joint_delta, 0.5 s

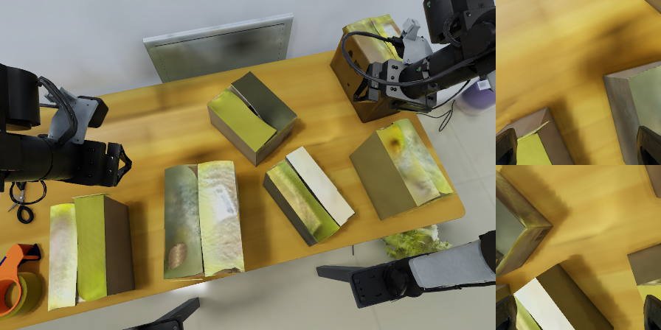R joints -2 98 107 -82 -11 17, 360 -293 247, 30 17 -94, -27 -93 -26, 81. L joints -8 95 107 -83 7 12, 342 239 259, 29 -17 -94, -37 -93 5, 81. Camera 120 26 709, 33 -8 -94, -22 -97 0

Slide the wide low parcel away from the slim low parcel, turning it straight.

R537628596529414679499 L413632616502543541499
